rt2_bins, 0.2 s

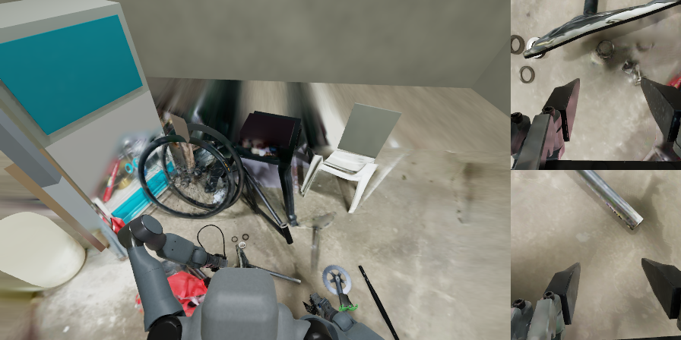R 249 -345 135, 52 32 -80, 60 -80 7, 56. L 398 139 215, 23 -35 -91, -96 10 -28, 52. Camera -83 -20 1555, 68 0 -73, 2 -100 3

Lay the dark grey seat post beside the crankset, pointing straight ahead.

0 148 166 122 125 130 152 112 122 158 148 126 132 136 122
